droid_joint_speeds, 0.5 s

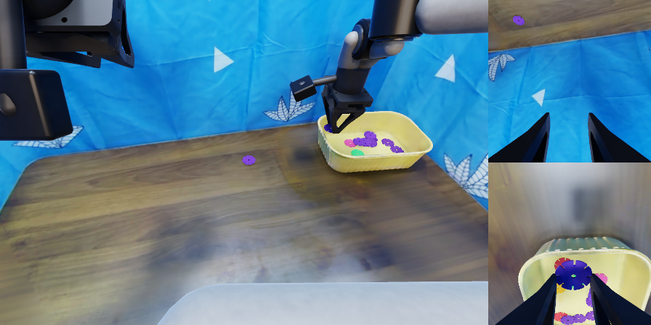R joints -96 42 -88 -95 22 36 -67, 495 -147 106, 0 -1 -100, 100 4 0, 30. L joints -109 103 -64 -136 -20 -55 -57, 321 196 325, 60 0 -80, 0 100 0, 33. Torso joints 431. Base. Camera 65 59 429, 70 -1 -72, -1 -100 0

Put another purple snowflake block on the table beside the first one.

[0.14, -0.30, 0.04, 0.02, 0.06, 0.25, 0.18, 0.72, 0.00, 0.00, 0.00, 0.00, 0.00, 0.00, 0.00, 0.62, 0.000, 0.000, 0.000, 0.000]
